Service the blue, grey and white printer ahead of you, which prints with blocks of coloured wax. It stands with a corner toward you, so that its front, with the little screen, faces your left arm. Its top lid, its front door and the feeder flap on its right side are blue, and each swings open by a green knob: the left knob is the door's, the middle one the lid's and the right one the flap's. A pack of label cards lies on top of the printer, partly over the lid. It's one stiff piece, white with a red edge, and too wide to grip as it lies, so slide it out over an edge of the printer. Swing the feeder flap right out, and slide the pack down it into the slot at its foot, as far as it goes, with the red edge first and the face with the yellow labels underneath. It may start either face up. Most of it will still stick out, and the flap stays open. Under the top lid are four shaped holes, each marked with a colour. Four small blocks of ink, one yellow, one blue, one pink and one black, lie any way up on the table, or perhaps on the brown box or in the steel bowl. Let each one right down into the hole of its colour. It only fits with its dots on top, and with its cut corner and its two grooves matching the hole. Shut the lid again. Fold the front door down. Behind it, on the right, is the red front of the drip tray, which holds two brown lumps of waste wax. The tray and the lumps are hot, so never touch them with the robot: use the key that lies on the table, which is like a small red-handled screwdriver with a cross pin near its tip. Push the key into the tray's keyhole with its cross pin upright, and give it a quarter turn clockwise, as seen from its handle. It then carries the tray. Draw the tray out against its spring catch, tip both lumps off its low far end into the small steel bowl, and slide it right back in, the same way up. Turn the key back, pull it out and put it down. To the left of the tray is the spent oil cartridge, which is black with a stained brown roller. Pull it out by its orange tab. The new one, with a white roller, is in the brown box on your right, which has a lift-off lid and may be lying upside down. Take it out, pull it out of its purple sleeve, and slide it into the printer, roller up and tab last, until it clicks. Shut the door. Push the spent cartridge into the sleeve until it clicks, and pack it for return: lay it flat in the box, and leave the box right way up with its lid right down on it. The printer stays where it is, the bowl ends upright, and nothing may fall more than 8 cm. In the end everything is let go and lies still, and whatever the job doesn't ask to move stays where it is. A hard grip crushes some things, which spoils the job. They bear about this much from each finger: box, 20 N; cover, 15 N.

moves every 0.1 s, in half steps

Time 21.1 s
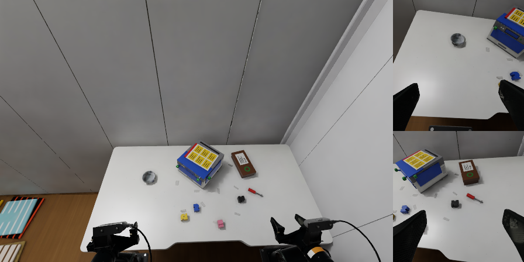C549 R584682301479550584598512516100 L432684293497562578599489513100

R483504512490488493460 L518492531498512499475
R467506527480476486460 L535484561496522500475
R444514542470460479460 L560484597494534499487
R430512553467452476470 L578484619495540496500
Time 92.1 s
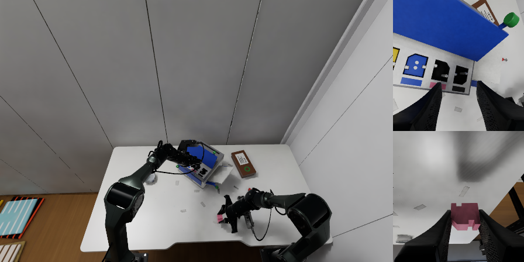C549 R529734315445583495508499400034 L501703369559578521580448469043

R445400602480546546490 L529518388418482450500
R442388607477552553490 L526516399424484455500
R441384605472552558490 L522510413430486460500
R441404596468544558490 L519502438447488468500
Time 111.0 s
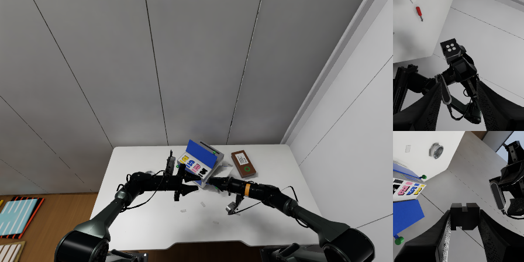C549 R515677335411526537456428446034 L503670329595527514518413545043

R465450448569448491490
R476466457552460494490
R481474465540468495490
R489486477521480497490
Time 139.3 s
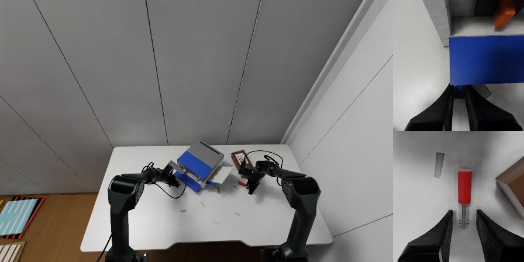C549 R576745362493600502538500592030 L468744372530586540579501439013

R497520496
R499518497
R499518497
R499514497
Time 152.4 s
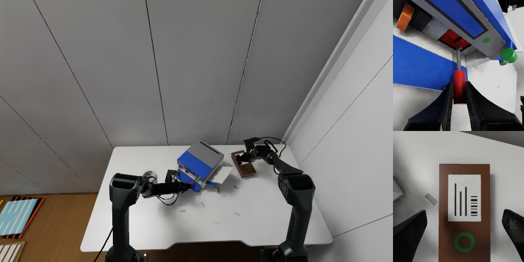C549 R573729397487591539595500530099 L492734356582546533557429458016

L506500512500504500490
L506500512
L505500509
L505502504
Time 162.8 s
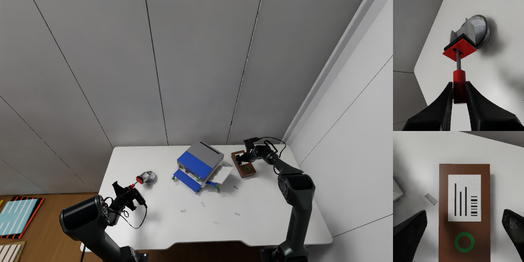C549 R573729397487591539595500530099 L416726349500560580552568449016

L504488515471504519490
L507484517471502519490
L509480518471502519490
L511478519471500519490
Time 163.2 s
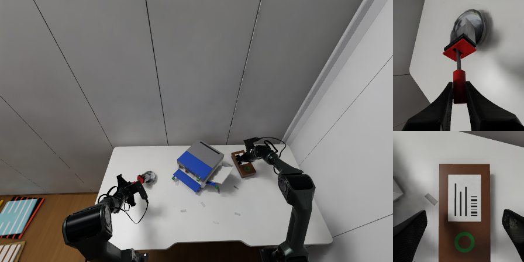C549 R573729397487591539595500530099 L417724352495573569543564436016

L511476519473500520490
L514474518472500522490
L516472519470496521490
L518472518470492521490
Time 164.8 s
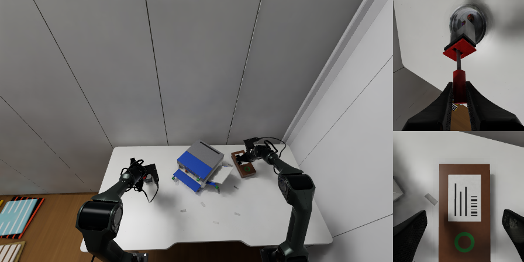C549 R573729397487591539595500530099 L423716360470588538532547418016

hold
hold
L504482495
L508464493
L553466481509514480490
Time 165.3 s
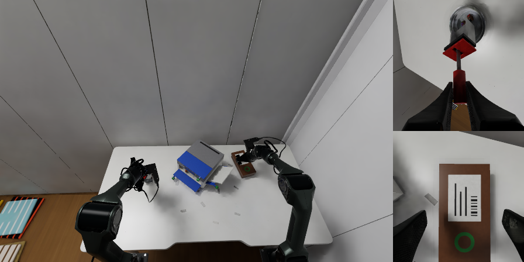C549 R573729397487591539595500530099 L424713359471588538532546417016

L597474473519526460490
L619474468535532450490
L623466470545532448490
L610458473556518452490
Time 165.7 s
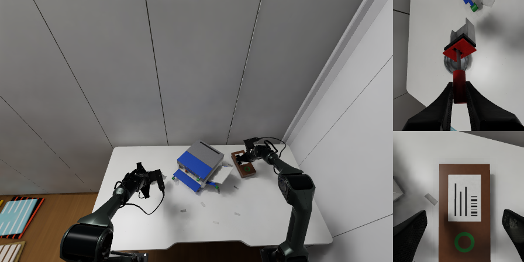C549 R573729397487591539595500530099 L442709353501584554532551420016

L602452473562508454490
L597486464549494457490
L593514458533488458490
L558520468519484474490
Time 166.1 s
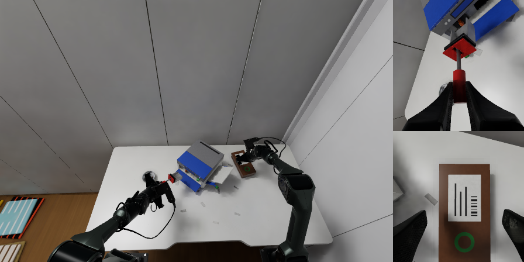C549 R573729397487591539595500530099 L460709345521567571543559432016

L542534472512476484490
L545554471506474487490
L556560476509474495490
L560556486513474502490
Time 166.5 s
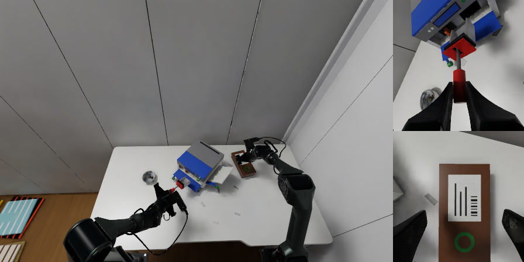C549 R573729397487591539595500530099 L471718340517564575552558438016

L561544489527474508490
L564536491536476513490
L549518504531478508490
L532506517524478500490
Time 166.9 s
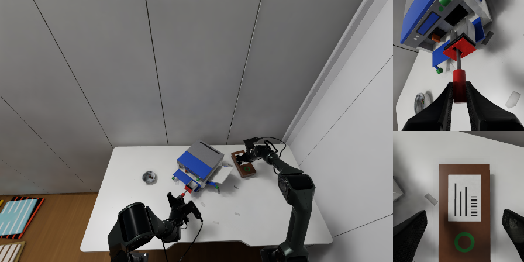C549 R573729397487591539595500530099 L483726338506554584554569451016

L522500528518478495490
L519502529513480495490
L517502524511484496490
L511500519510486498490
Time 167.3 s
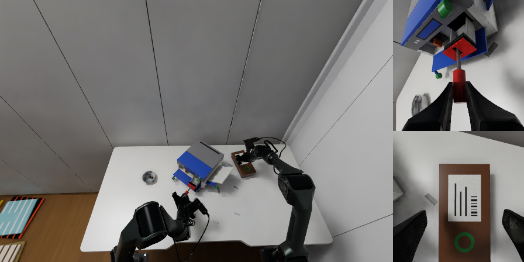C549 R573729397487591539595500530099 L487728341499550586559570460016

L501496512509490500490
L494492508508494502490
L490490506506496501490
L492490507506498501490
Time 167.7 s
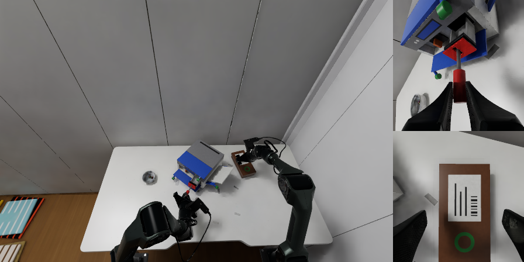C549 R573729397487591539595500530099 L488729342497550587560570462016

L493490505506498501490
L491490505506498501490
L491492505
L494496504
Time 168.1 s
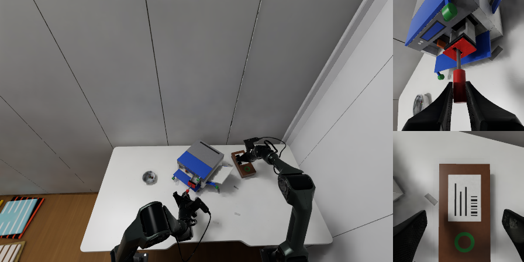C549 R573729397487591539595500530099 L488727343497548588561571464016

L495500502
L496500500
hold
hold
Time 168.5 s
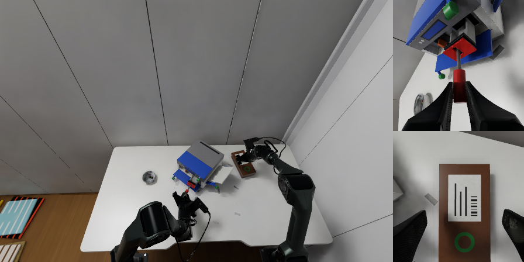C549 R573729397487591539595500530099 L487727342496547588560571464016

hold
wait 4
L500504504
L501508507499498497490
L500510509
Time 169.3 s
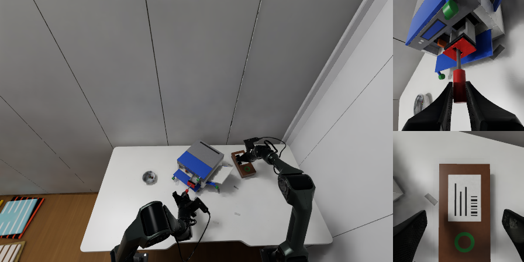C549 R573729397487591539595500530099 L487728343496547588560571464016

L506508512
L513506515
L515504514
L518502504
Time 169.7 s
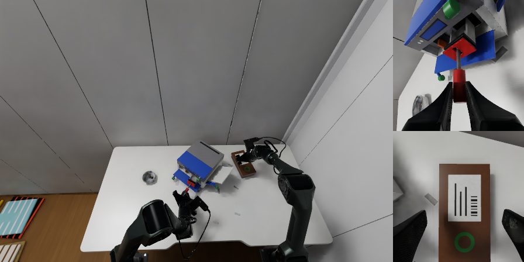C549 R573729397487591539595500530099 L487728345496547588561571465016

L521502497
L518504495
L513504502498504499490
L507506508498508499490
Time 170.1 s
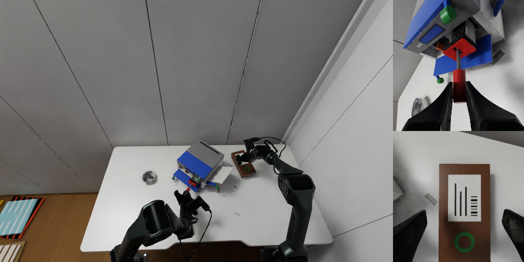C549 R573729397487591539595500530099 L489728345497547588561571465016

L504504511498508499490
L503506512498510499490
L501508512498510499490
L504508511499508497490
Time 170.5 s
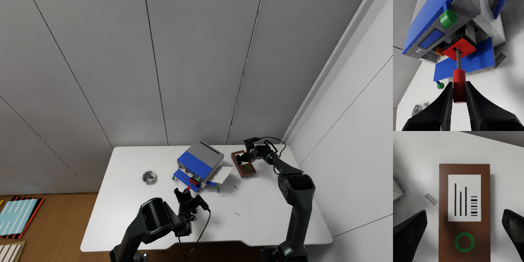C549 R573729397487591539595500530099 L489728348502546589559571462016

L504510511499510497490
L501510512498510499490
L499510511498508499490
L501510512498506499490
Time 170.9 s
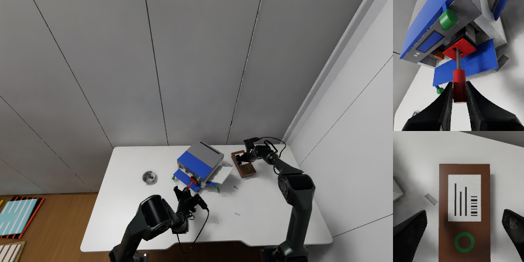C549 R573729397487591539595500530099 L489729350506546589558571460016

L503512512498506499490
L504510511
L506510512498504499490
L507510512499504497490
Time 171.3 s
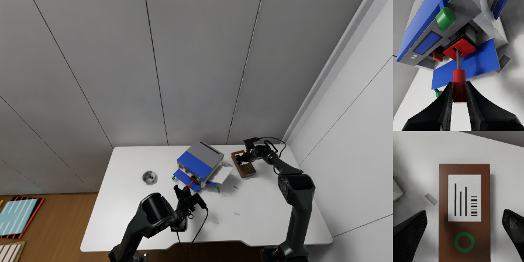C549 R573729397487591539595500530099 L489731352509546588556571458016

L507510512
L511508514
L512506517502502496490
L510506516
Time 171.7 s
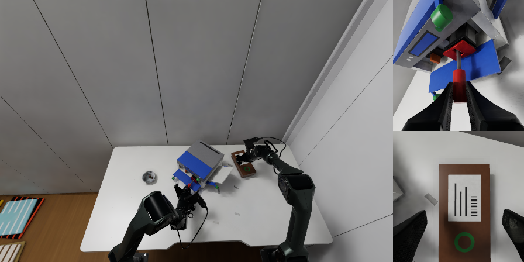C549 R573729397487591539595500530099 L490732353510546588556571457016

L512504517
L514500518
L513498515
L513500515
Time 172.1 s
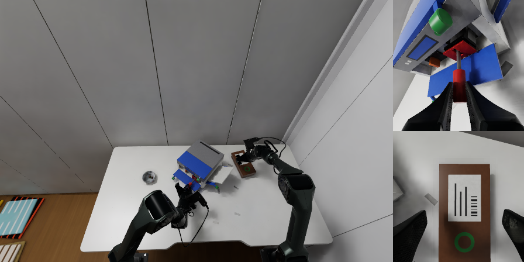C549 R573729397487591539595500530099 L491732355511545589557570457016

L514502518
L515500516
L515500516
L516500519
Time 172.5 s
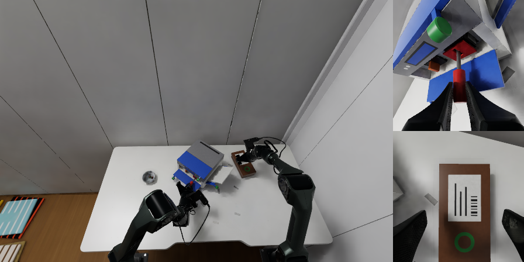C549 R573729397487591539595500530099 L493732357511545589556571457016

L514502518
L512502517
L512502517
L510502516
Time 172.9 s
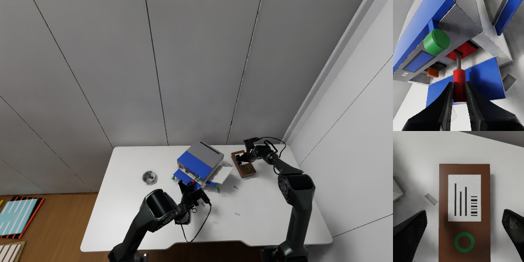C549 R573729397487591539595500530099 L495732359512545589556571457016

L509502513
L507502512
L506502512
L506502512
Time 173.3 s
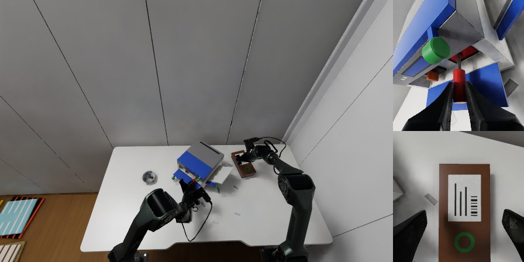C549 R573729397487591539595500530099 L496732361512545589556571457016

L505502509
L505502504
L505500504
L505500504
L504500506
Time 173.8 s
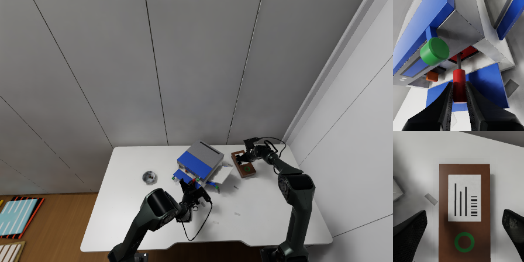C549 R573729397487591539595500530099 L496733361512545589556571457016

L504500506
L505500504
L500500500
hold
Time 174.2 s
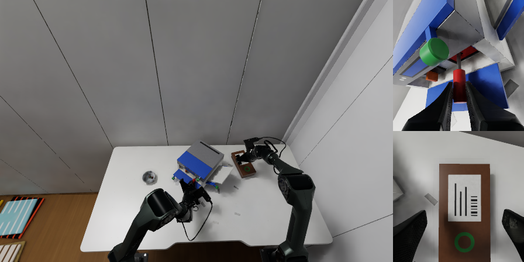C549 R573729397487591539595500530099 L496733361511545588556571457016

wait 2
L501500503487502481490
L503500504475502464490
L501500503464502450490
L501500503460504445490
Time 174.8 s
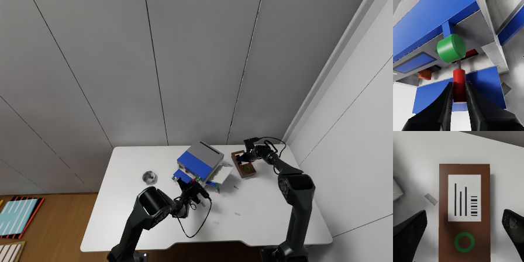C549 R573729397487591539595500530099 L496733361521554581568552448016

L503500504458504444490
L504500502458502444490
L504500502459502447490
L504500502459502447490
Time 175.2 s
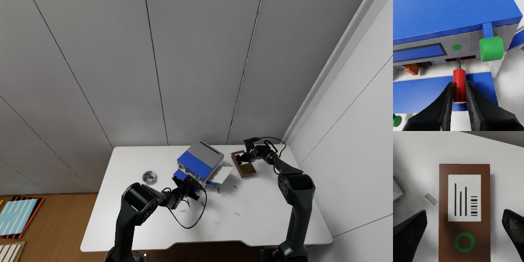C549 R573729397487591539595500530099 L496734361540562567579514440016

L504500502457504446490
L504500502457504446490
L504500500457504446490
L504500500457502446490
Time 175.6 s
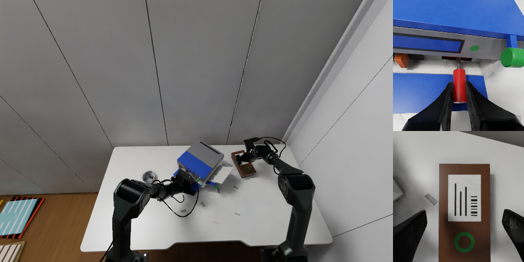C549 R573729397487591539595500530099 L495734361559562552577476440016

L504498500458502444490
L504498500458502444490
L504498500458502444490
L504498500457502446490
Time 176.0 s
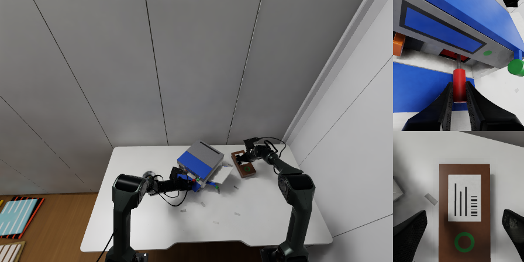C549 R573729397487591539595500530099 L495734361577551538563440451016

L504498500471502464490
L504498502484502481490
L498500499496500494490
L495500496
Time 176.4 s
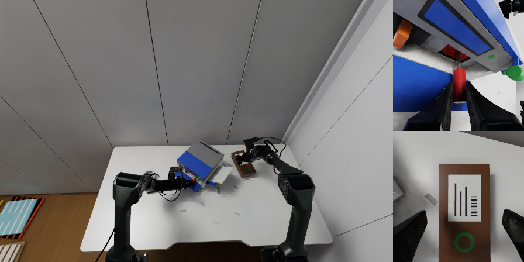C549 R573729397487591539595500530099 L496734361583545533555428458016

L495500491
L493500486
L483502474504500502490
L473502463
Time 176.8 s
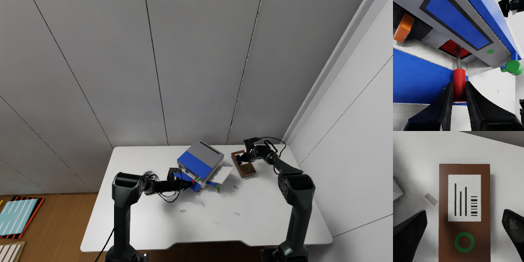C549 R573729397487591539595500530099 L494734359583544533555428458016

L479500470
L489498481
L497496492
L501496494
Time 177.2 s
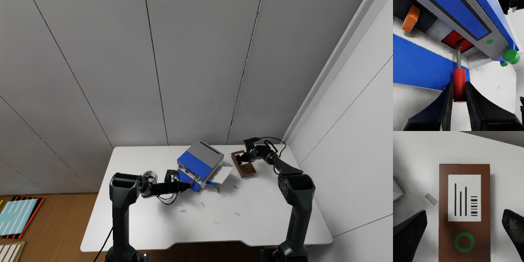C549 R573729397487591539595500530099 L492734357583545534556429458016

L501498494
L501498494
L501498494
L500498496
